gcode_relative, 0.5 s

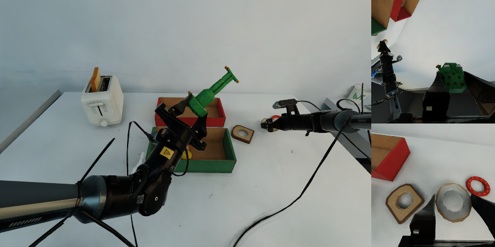R 516 -364 50, 69 16 -71, 22 -98 0, 78. L 327 0 278, 87 -45 20, 20 70 69, 52. Camera 15 32 512, 73 -2 -68, -1 -100 2

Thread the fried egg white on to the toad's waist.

T1 G91 G1 X1.7 Y1.1 Z4.4 A0.1 B-0.1 C-0.1 S68.8
T2 G91 G1 X0.0 Y0.0 Z0.0 A0.0 B0.0 C0.0 S11.6
